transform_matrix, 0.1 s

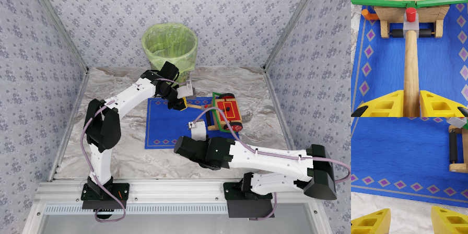R 175 -75 170, 66 11 -74, 15 -99 -1, 39. L 362 -41 152, 4 -61 -79, -100 -6 -1, 14. Camera -112 -2 853, 50 0 -87, 0 -100 -1
right matrix: 0.735 0.155 0.660 0.175 0.111 -0.988 0.108 -0.075 0.669 -0.006 -0.743 0.170; gripper: 0.039
left matrix: 0.039 -0.998 0.042 0.362 -0.792 -0.057 -0.607 -0.041 0.609 -0.010 -0.793 0.152; gripper: 0.014

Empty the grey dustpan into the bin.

right matrix: 0.735 0.154 0.660 0.175 0.110 -0.988 0.107 -0.075 0.669 -0.006 -0.743 0.170; gripper: 0.040
left matrix: 0.043 -0.998 0.047 0.364 -0.792 -0.063 -0.607 -0.029 0.608 -0.011 -0.793 0.152; gripper: 0.000
